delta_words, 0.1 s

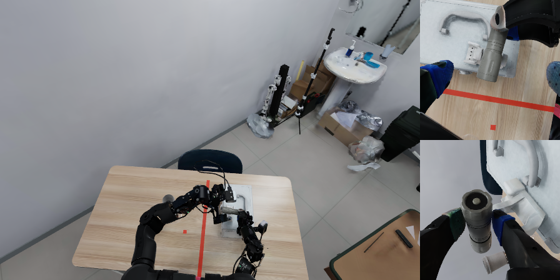R 147 996 368, -18 39 90, -5 91 -40, 26. L 85 934 366, 60 80 5, 7 1 -100, 94. Camera 1242, 0 78 63, 100 -1 0

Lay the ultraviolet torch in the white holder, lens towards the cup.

R right 1 down 6 tipaway 0 close 26 L right 0 tipaway 0 open 1
